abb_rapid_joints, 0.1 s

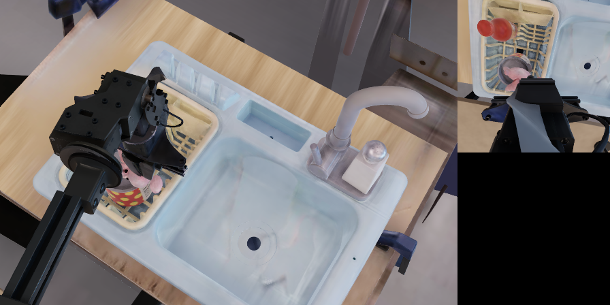R joints 18 -4 12 1 82 7, 270 85 154, -1 2 -100, 18 -98 -3, 1. Camera 110 -136 738, 35 24 -91, 56 -83 0
MoveAbsJ [17.5,-4.1,11.6,0.6,81.6,7.1], vmax, fine, tool0;
g_MoveTo 1.2;

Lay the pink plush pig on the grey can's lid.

MoveAbsJ [19.8,-3.2,11.7,1.0,80.5,9.1], vmax, fine, tool0;
g_MoveTo 0.0;
